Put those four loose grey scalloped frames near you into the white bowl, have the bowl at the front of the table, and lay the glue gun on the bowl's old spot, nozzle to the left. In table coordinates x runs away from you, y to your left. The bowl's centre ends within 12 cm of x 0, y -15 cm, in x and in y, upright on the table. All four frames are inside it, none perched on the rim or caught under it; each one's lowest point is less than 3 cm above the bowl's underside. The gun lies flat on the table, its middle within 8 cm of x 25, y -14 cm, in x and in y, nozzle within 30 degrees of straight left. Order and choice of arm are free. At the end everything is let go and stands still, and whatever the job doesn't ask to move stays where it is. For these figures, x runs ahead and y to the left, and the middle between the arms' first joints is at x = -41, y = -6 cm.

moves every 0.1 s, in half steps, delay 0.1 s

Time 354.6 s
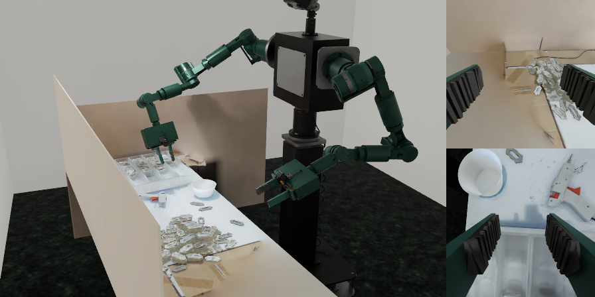C520 R440696736530590467414510450046e463616810 L533667586413538470466495594080e664645631

L434590601518520479500e435544487
L423602636520528475500e416550485
L421610665517536470500e397552484
L428604680511544464500e382548481
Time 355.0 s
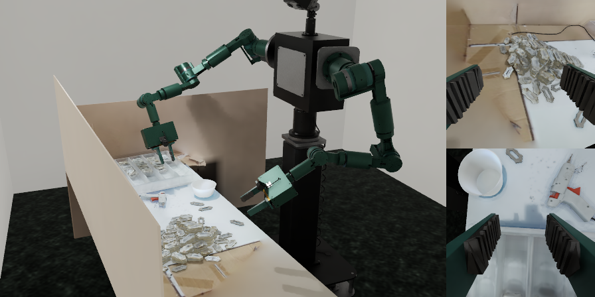C520 R440696736530590467414510450046e463616810 L519688611418556491481487597080e649654628

L442596683504552461500e367542480
L462584669495556460500e363532480
L484572639487554459500e364520481
L499560602479552463500e369508480
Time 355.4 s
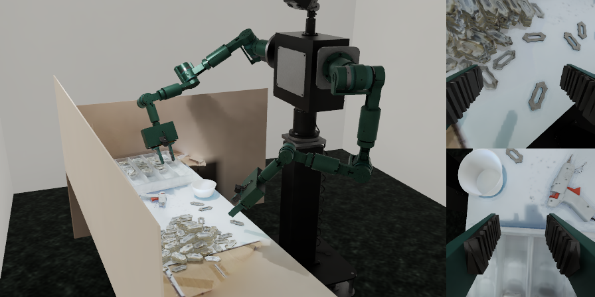C520 R440696736530590467414510450046e463616810 L509709648441578519516488598080e622661624

L509548565476548466500e381498482
L512536532475542470500e392490487
L510522508475532474500e410488489
L508512496482522481500e434488493
